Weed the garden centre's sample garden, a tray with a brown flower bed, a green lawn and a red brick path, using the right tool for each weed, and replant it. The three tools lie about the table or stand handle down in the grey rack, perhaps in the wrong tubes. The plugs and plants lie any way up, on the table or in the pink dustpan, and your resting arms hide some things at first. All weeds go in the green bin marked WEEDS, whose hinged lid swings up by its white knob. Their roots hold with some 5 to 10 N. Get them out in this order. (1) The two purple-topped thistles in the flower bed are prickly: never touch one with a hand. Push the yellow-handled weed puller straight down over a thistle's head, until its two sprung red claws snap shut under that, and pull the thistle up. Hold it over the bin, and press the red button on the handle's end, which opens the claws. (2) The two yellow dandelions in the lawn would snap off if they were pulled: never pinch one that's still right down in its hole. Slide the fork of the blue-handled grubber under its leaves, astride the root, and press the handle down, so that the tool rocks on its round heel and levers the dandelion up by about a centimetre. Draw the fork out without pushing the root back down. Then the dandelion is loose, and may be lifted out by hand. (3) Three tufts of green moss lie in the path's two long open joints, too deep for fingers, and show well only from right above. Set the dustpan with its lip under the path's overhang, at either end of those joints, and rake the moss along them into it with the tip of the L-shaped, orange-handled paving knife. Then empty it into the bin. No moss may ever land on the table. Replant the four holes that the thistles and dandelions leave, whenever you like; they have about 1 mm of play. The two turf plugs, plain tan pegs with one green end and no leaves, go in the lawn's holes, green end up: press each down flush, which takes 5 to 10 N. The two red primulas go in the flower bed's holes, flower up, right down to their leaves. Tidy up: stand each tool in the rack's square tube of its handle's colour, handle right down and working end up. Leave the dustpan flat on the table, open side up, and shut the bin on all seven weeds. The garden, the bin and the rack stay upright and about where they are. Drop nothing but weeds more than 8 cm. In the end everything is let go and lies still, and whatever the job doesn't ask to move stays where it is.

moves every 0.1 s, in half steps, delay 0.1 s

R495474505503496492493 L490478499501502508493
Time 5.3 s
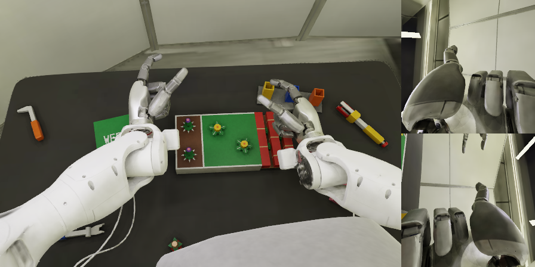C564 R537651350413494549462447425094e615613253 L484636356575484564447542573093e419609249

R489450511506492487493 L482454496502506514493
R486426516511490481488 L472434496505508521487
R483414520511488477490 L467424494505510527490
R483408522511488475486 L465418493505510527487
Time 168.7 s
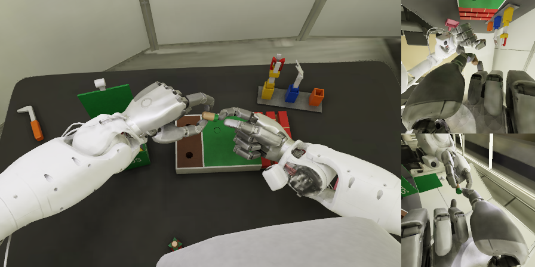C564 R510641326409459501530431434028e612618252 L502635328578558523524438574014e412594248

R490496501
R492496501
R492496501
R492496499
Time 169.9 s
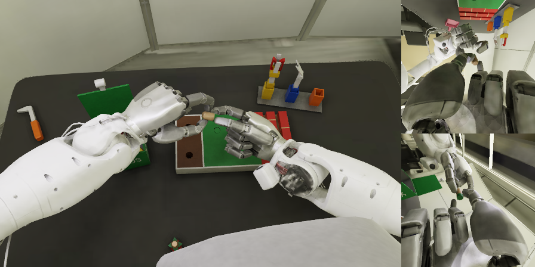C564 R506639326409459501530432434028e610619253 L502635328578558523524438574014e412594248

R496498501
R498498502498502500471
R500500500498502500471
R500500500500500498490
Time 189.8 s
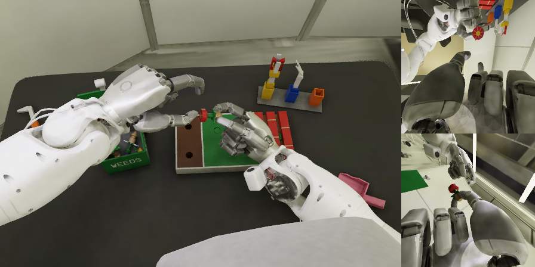C564 R507638328419441502534451420013e597638242 L496619326578558523524438574030e406588241

R500500500500502500490
hold
hold
hold
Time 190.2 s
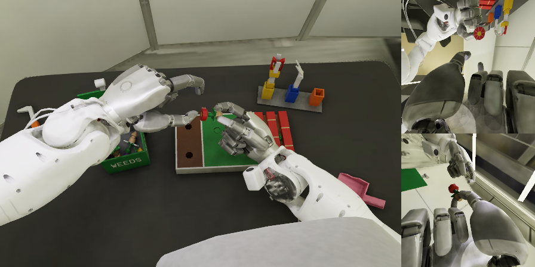C564 R507638328419441502534451420013e597638242 L496619326578558523524438574030e406589241

hold
L500504498495498495500e500506498
L499514496480490481500e497522492
L493530495462482465500e494538483
L485542494453476456500e493548477
L478548495451474457500e493546473
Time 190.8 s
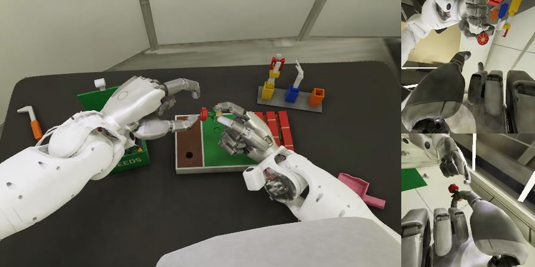C564 R507638328419441502534451420013e597638242 L494625325588543520501455589030e405594238

L476546497458478466500e493538473
L482532496473486478500e496524481
L492514497489494491500e499508492
hold
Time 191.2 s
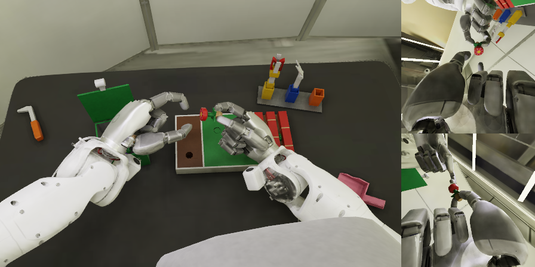C564 R507638328419441502534451420013e597638242 L490632324592532522485476596030e404600235

hold
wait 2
L505502505500504498509
L511506509499508496509
L513508510499510496500
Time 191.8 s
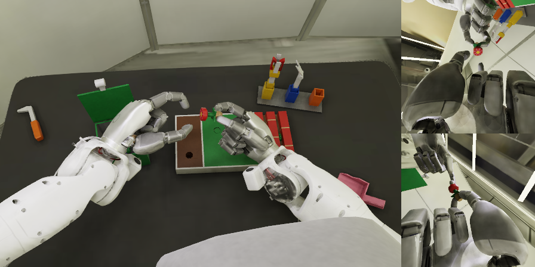C564 R507638328419441502534451420013e597638242 L491633325593531520487477596037e405601236

L511508508498508498500
L512506504
L512504504500502498500
L510504503
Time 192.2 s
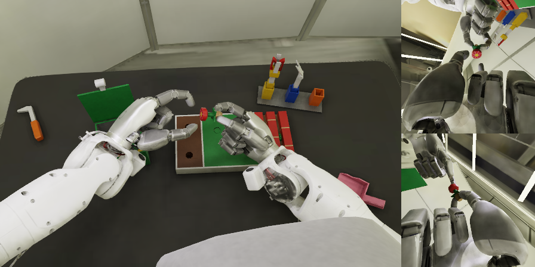C564 R507638328419441502534451420013e597638242 L494634326594529516490478597038e407603238

L510504501500502498500
L508504503
L508502503e506516499
L508502501498502500500e504518497
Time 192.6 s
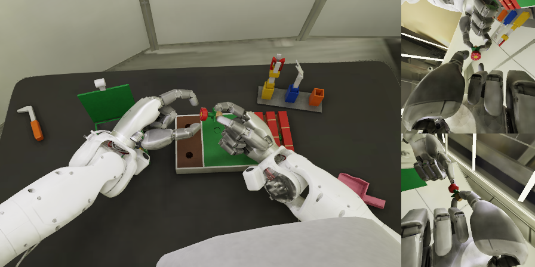C564 R507638328419441502534451420013e597638242 L496634327595528515491478597038e408605239

L504506501
L506504501
L508502499
L508502501
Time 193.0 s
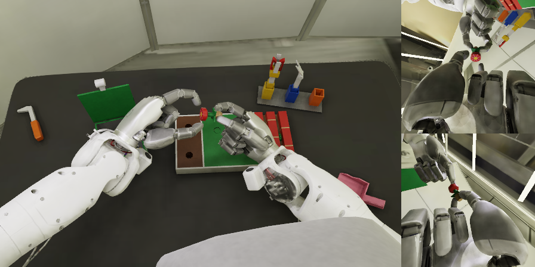C564 R507638328419441502534451420013e597638242 L497635327595528514492478597038e409606239

L508504501
L508504501
L508504501
L508504501
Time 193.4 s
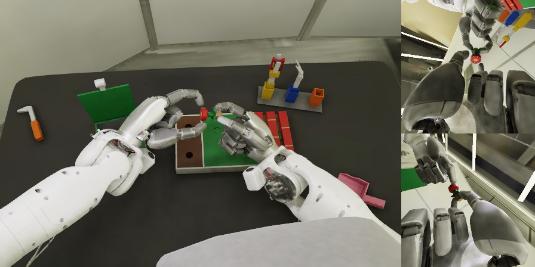C564 R507638328419441502534451420013e597638242 L498635327595528514492478597038e410607240

L506504501e504514497
L504502501500500500460e503512496
L502504500500500500460
L500502500500500500479
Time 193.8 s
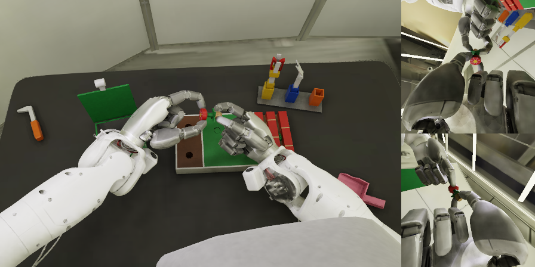C564 R507639328419441502533451420013e597638242 L499636328595528515492478597023e410608240

L500500500500500500479
L500500500500500500479
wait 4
R500500500500500500524
R500500500500500500524
R500500500500500500517
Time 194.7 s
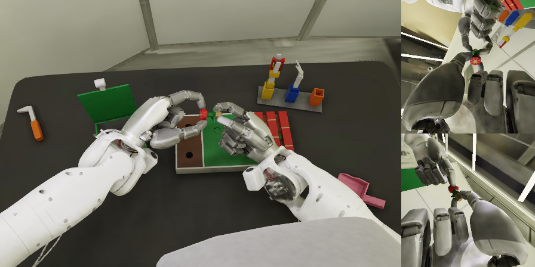C564 R507639328419441502534451420029e597638242 L499636328595528515492478597023e411609240

hold
hold
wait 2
R510506499
R520514501
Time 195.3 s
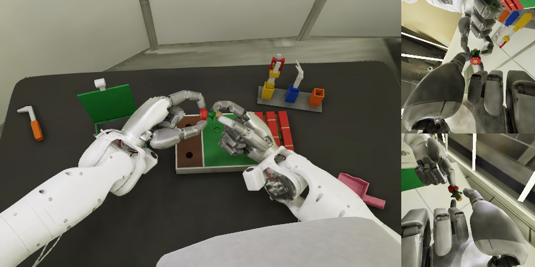C564 R507639328419441502534451420031e597638242 L499636328595528515492478597023e411609240

R524516501
R524514499
R516512500
R528480502
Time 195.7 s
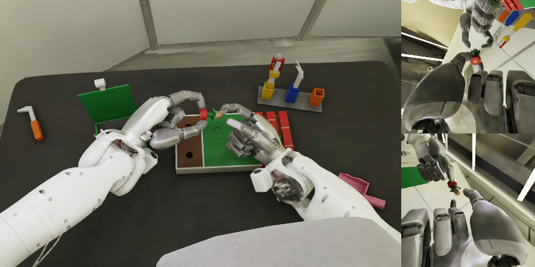C564 R512642328419441502534451420031e600637241 L499636328595528515492478597023e411609240

R546450504e539490483
R542454505e532490484
R528466502
R514482502
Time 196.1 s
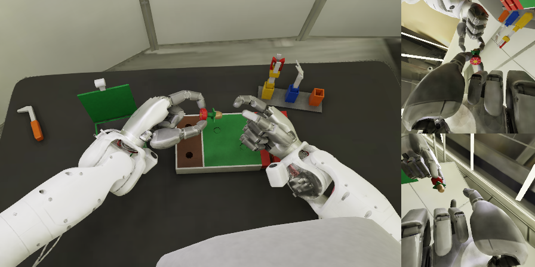C564 R520632328419441502534451420031e605636239 L499636328595528515492478597023e411609240

R504498503
hold
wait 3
L500474500495504507490
L500448500490506513490
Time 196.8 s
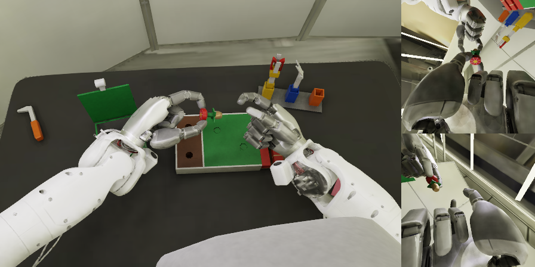C564 R521632329419441502534451420031e606635238 L500634327594530512494480598023e410606240

L498422502489506519490
L498410500487508522490
L498408502487508521490
L500414502487506519490
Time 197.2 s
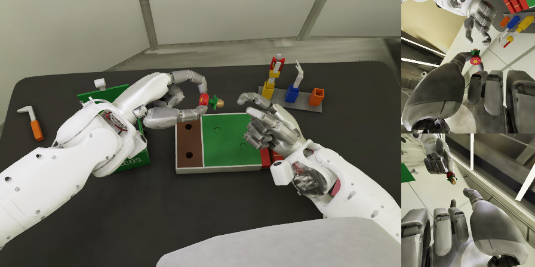C564 R521632329419441502534451420031e606635238 L499614328588547502502491600023e406596240

L500434500492506515490
L500454500495504509490
L500478502
L500494500
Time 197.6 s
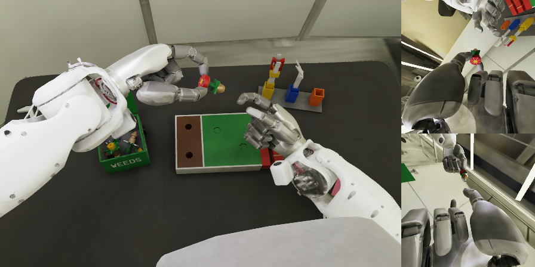C564 R521632329419441502534451420031e606635238 L499606328585552499505494600023e406591241

hold
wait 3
L504508503500500502490e503500504
L513532508495500509490e510498515
L525564511492502517490e522496531
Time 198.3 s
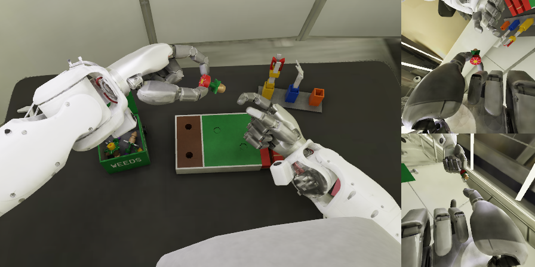C564 R521632329419441502534451420031e606635238 L501612329583556497505498600023e408590244

L535594513489502525490e531494542
L536616515487502535490e542490550
L530632514490502543490e551486555
L519638511493504552490e557480556
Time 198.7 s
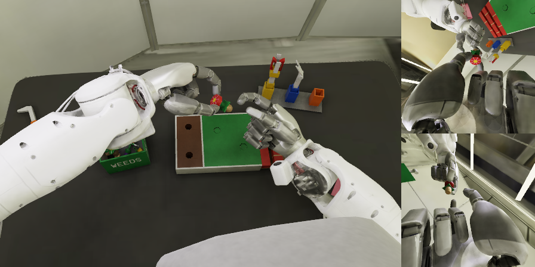C564 R521632329419441502534451420031e606635238 L507638332563577490505508600023e417587254

L500632514497504556490e563474555
L481618522502502559490e566470549
L464600530508502560490e567468543
L451574536513504558490e564468537
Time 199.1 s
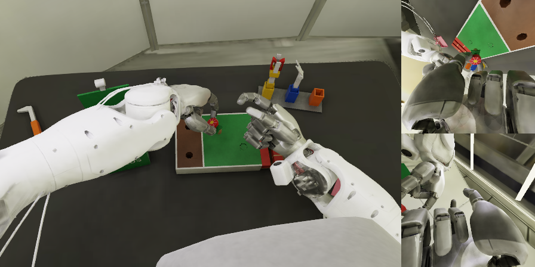C564 R521632329419441502534451420031e606635238 L502661336529595491503508600023e429583263

L444548541515504552490e557470528
L448524542516502545490e550472521
L457508535514502534490e537478513
L475500523510502519490e521488507
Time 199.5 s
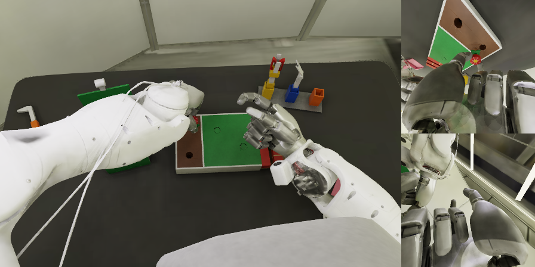C564 R521632329419441502534451420031e606635238 L491667345494600503504498600023e439577268

L493500509503500506490e508496503
hold
hold
hold
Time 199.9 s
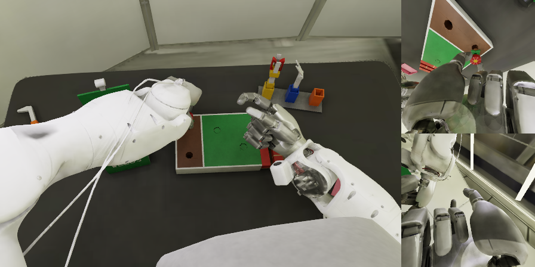C564 R521632329419441502534451420031e606635238 L490667346492600503504497600023e441576268

hold
L500502500
L500506498
L500506498498502498490
L500506498
L498508498
L500506500
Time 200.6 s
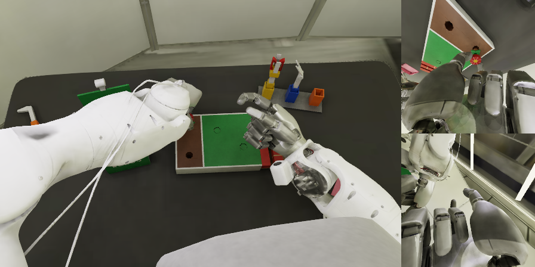C564 R521632329419441502534451420031e606635238 L490669345493600503504498600023e441577268

L500506500
L500508500
L500508500
L500506500
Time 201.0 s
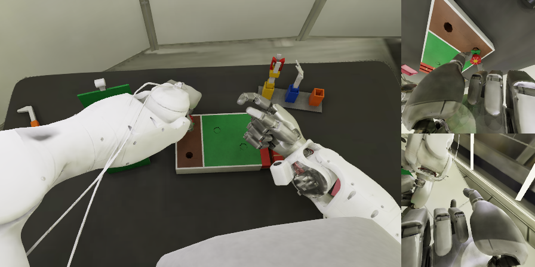C564 R521632329419441502534451420031e606635238 L490670345493600503504498600023e441578268

L500506500
L500506500
L502506500e512496504
L502506500e512496504
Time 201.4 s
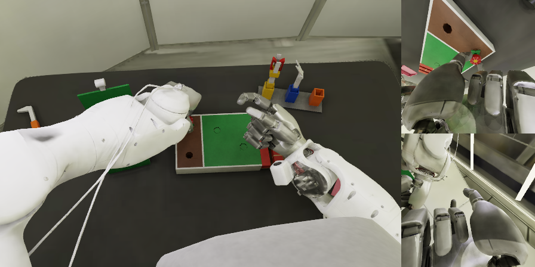C564 R521632329419441502534451420031e606635238 L490672345493600503504498600023e441579269

L502506502
L500506500
L502506500
L500506500
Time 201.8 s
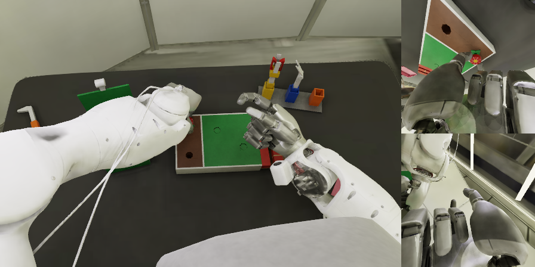C564 R521632329419441502534451420031e606635238 L490673345493600502504498600023e443579269

hold
L500500500
hold
L500500500
L498498498
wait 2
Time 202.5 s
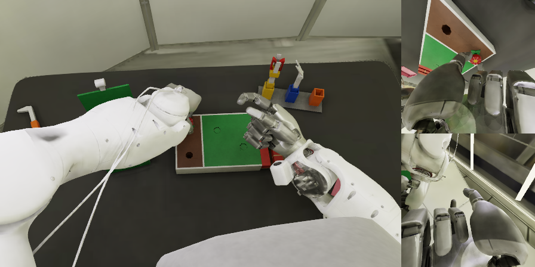C564 R521632329419441502534451420031e606635238 L490673345493600503504497600023e442579269

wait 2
L500500500500500500519
L500500500500500500519
L500500500500500500516
hold
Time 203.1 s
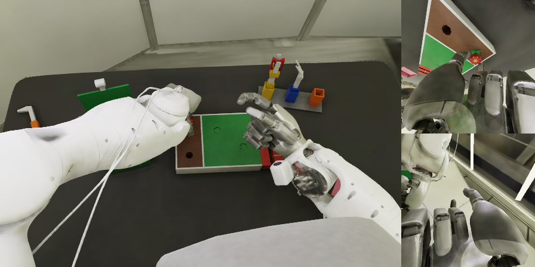C564 R521632329419441502534451420031e606635238 L490673345493600503504497600036e442578269

hold
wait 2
L500482500
L500462500
L500448502
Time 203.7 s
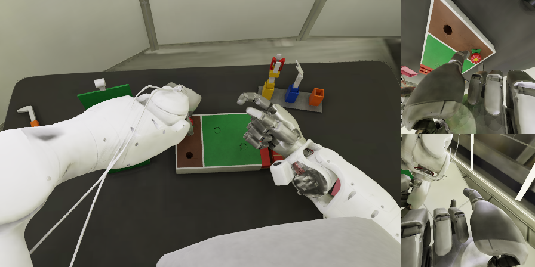C564 R521632329419441502534451420031e606635238 L490669345493600503505498600036e441576268

L500444502
L500452502
L500462502
L500480500
